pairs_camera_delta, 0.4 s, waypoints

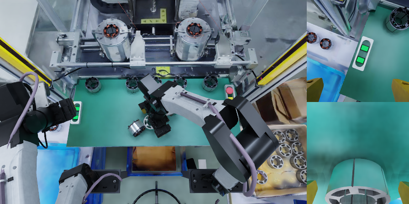R -6 78 732, -22 45 87, 50 81 -29, 91. L -319 31 597, -15 -14 98, 94 -33 10, 79. Camera 944, -1 -34 -94

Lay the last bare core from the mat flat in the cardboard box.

R: position x=-2 y=+1 z=+0 rotation rx=+0.0 ry=+0.1 rz=-0.2 grip=+1 | L: position x=+0 y=+0 z=+0 grip=+1
